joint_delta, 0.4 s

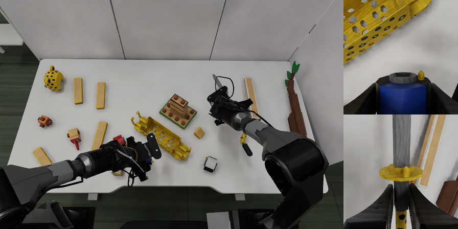R joints 27 110 -66 -45 56 29, 375 -253 100, 33 -47 -82, 35 -75 56, 16. L joints -49 88 -39 4 25 17, 201 82 82, 21 -25 -95, -92 -39 -10, 52. Camera 4 -2 856, 43 -1 -90, 2 -100 2

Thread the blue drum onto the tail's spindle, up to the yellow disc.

R489393546659478377484 L530509454592423527460
